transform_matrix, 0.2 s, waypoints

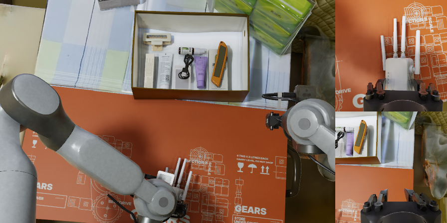R 429 -290 200, 26 2 -97, 8 -100 0, 40. L 195 -37 28, 7 -12 -99, -15 -98 11, 61. Camera 120 -37 1329, 26 3 -97, 11 -99 0
right matrix: 0.963 0.084 0.257 0.429 0.080 -0.997 0.024 -0.290 0.258 -0.002 -0.966 0.200; gripper: 0.040
left matrix: 0.987 -0.146 0.070 0.195 -0.137 -0.984 -0.117 -0.037 0.086 0.106 -0.991 0.028; gripper: 0.061

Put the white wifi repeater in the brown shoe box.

right matrix: 0.963 0.082 0.256 0.429 0.079 -0.997 0.023 -0.291 0.257 -0.002 -0.966 0.200
left matrix: 0.987 -0.146 0.070 0.194 -0.137 -0.984 -0.116 -0.036 0.086 0.105 -0.991 0.039; gripper: 0.020
